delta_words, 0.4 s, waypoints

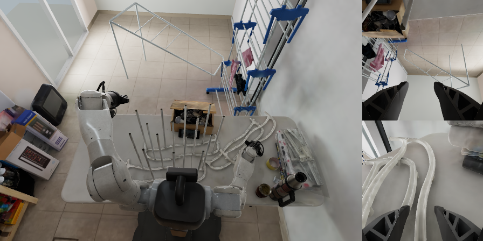R 589 1335 687, 55 53 64, 70 13 -71, 36. L -286 752 655, 18 66 73, -98 7 18, 35. Camera 1379, 1 83 56, 100 -1 0

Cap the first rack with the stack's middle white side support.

R left 7 down 13 near 3 tipaway 1 tipleft 1 close 1 L up 1 tipaway 0 open 1
